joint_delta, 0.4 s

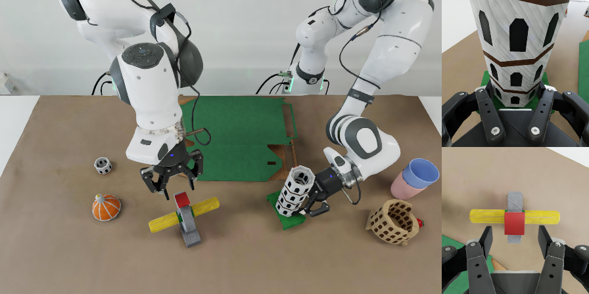R joints 11 30 14 -70 -8 115 3, 717 -112 238, 24 10 -97, 40 -92 0, 60. L joints 30 36 -44 -111 -75 142 130, 678 192 66, 34 -85 -39, -93 -37 1, 64. Camera 1045 -31 878, -58 3 -81, 2 100 2

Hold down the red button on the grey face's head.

R502517496487498532503499 L477513517511520515475460
